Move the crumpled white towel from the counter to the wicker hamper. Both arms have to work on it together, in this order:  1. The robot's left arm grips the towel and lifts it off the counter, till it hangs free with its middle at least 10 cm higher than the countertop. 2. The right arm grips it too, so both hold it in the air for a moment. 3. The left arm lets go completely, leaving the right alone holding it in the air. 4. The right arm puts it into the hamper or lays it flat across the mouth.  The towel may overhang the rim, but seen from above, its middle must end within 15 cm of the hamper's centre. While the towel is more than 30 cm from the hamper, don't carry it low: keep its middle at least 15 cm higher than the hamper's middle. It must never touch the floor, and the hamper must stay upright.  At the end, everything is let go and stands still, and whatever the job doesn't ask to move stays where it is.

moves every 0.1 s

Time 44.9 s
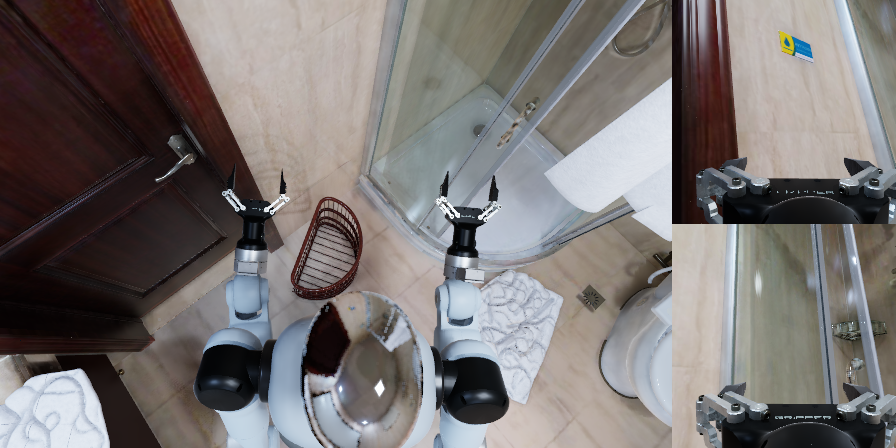C572 R581705348509466594600503491103e572754190 L460703352509466594599513496104e458756194

L492506497499499500500
L485512495498497500500
L473523490496494500500e474484478
L464530486495493499500e466478472
L459539481493492500500
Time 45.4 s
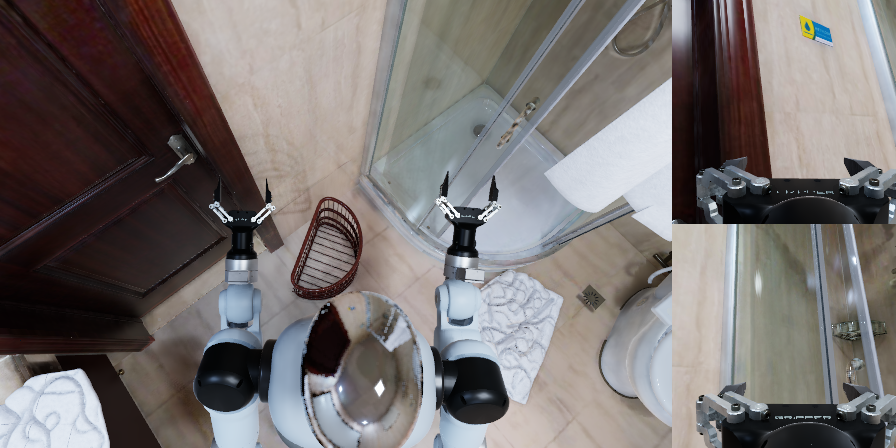C572 R581705348509466594600503491103e572754190 L447713347500471596599512503103e450749185

L453543477492490499500
L451545473491489498500e484463466
L451544471490489497500e475461468
L455543469489489497500
L454541466489488496500
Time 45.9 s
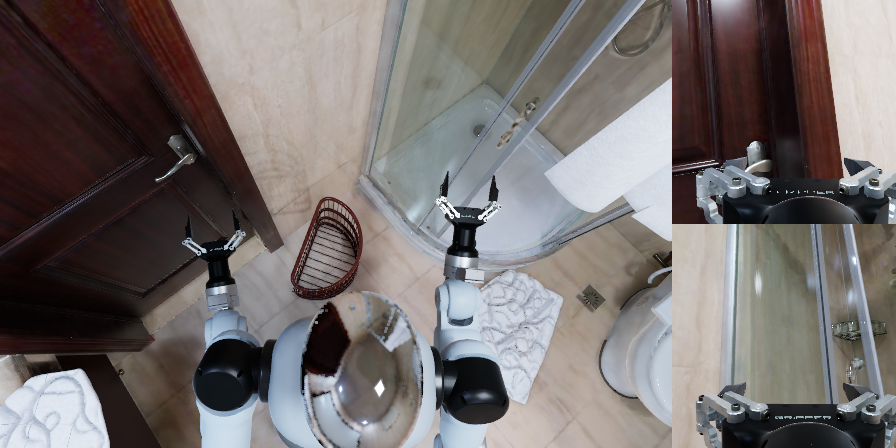C572 R581705348509466594600503491103e572754190 L423734332480487597597509522103e447732170

L455539462489487494500e494460476
L457538459489486494500e487458478
L462537457488486495500
L461536455489485495500
L462533451489484494500e499463486
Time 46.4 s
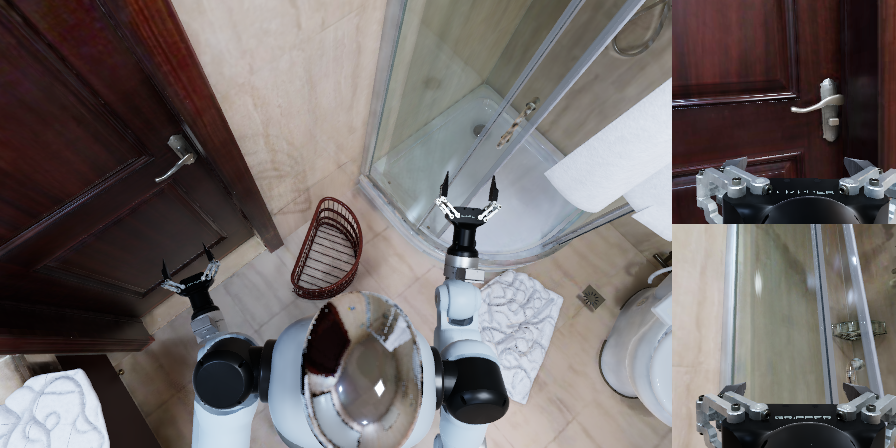C572 R581705348509466594600503491103e572754190 L400753310454509588589505546103e449714160

L465532448489484494500e491460487
L472529447489485495500
L473528444489484494500
L476526440489482494500e503467493
L477523439489481495500e496467495
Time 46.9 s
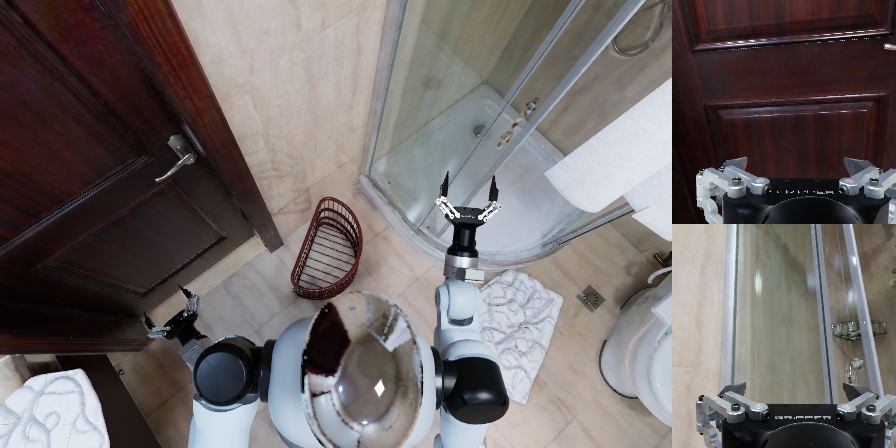C572 R581705348509466594600503491103e572754190 L385768280431531566571508570103e450697155

L485521439489482493500
L487519436489482493500
L491515434490480494500e505473498
L493513433491479495500e498475499
L499512436492480494500
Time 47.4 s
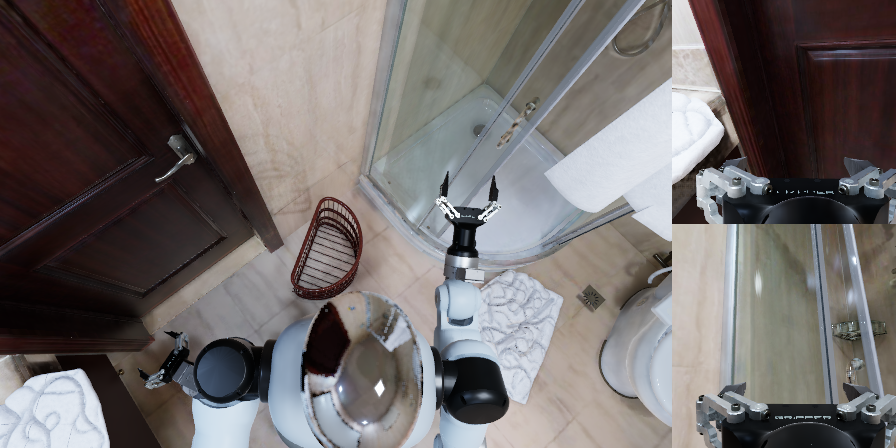C572 R581705348509466594600503491103e572754190 L379778246418549530542516589103e453684154

L501510433492479494500
L505508432493478495500e498480501
L507506433493478495500e492481501
L510505435494478495500
L512502435495477497500
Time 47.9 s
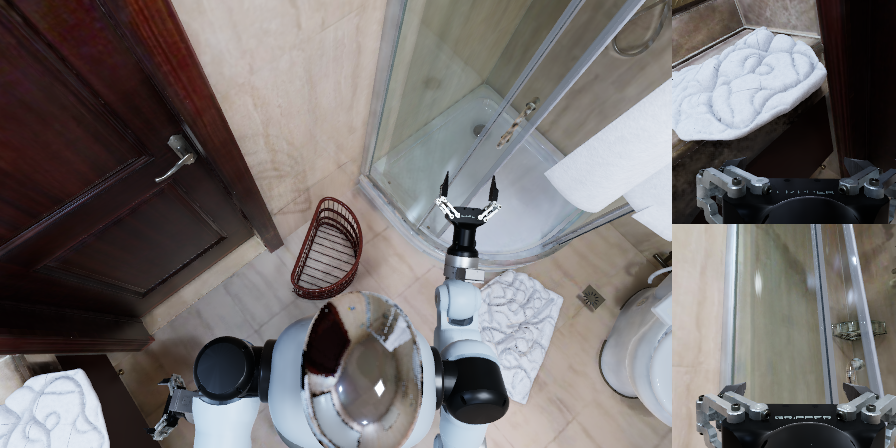C572 R581705348509466594600503491103e572754190 L383782210419558489505525597103e456676154

L512501442496479499500e495491501
L512502451496483499500e491493501
L510502464497488499500
L508500473498490500500
L504499485499494501500e488497501
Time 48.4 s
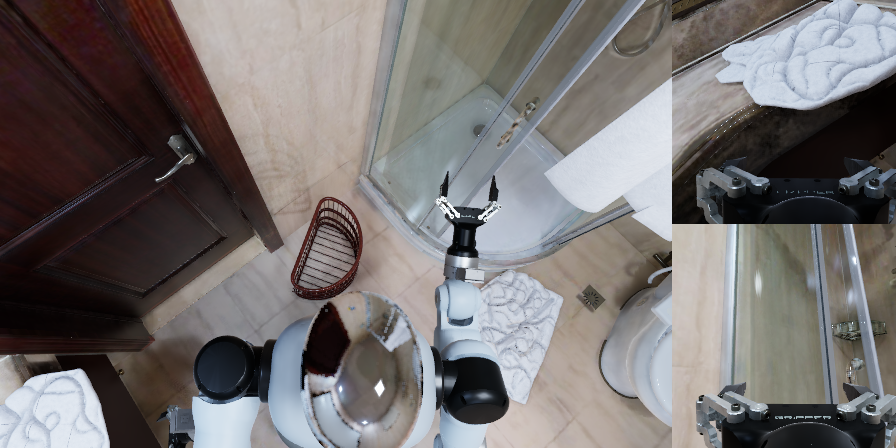C572 R581705348509466594600503491103e572754190 L388782190426557466480530593103e456673154

L500499496e484497501
hold
L501501498
hold
hold
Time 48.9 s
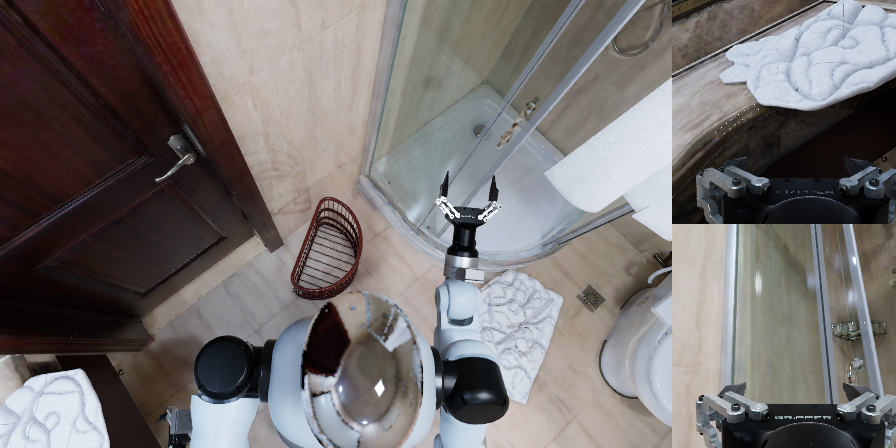C572 R581705348509466594600503491103e572754190 L388782189426557465480530593103e451673154

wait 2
L498500499497507500500
L496501498493513501500
L494503492487521502500e467487505
L491505492484527503500e461487507
L489506487481528503500
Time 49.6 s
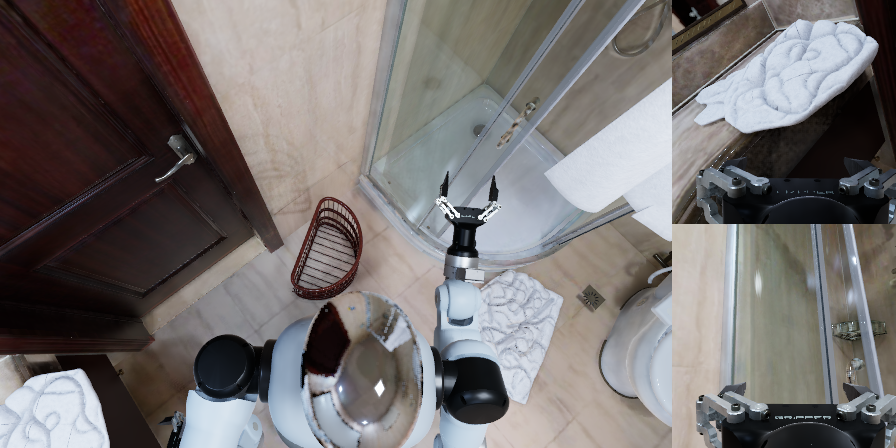C572 R581705348509466594600503491103e572754190 L384782189414548484510547588103e441668156

L489507486480528504500
L486508485480528505500
L484509483479527505500
L480510481478527506500
L477511481478526507500
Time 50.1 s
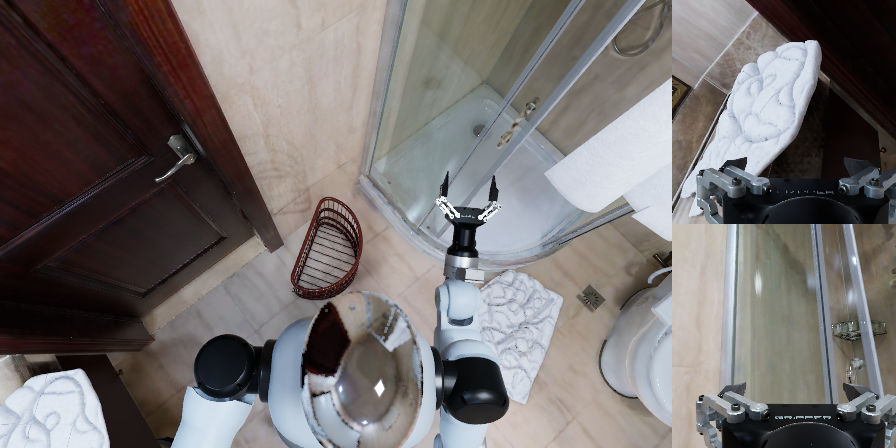C572 R581705348509466594600503491103e572754190 L375786183409539514540575552103e434669158

L471513478478524510500
L465514477478523513500
L460516475479518515500
L456516474482514516500e504542497
L454514489486509519500e511551497
